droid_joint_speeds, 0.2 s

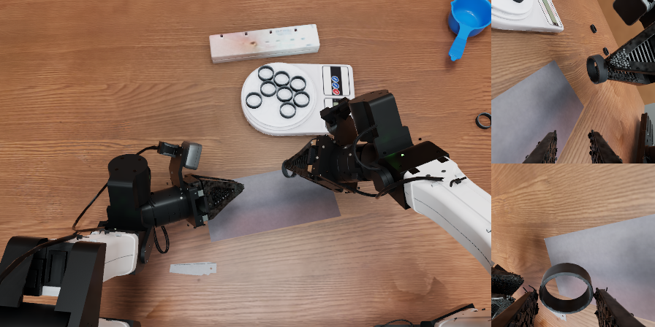R joints 21 88 47 -17 -37 41, 292 -33 101, 19 69 -70, -11 -69 -71, 31. L joints -6 91 16 40 59 -26, 260 75 97, 32 -90 -29, -44 -41 80, 18. Camera 21 46 901, 33 1 -94, -2 -100 -1

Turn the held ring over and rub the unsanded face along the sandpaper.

[0.27, 0.26, 0.53, -0.83, 0.63, -0.49, 1.00, -0.07, -0.49, -0.19, -0.78, -0.50, -0.56, 0.88]
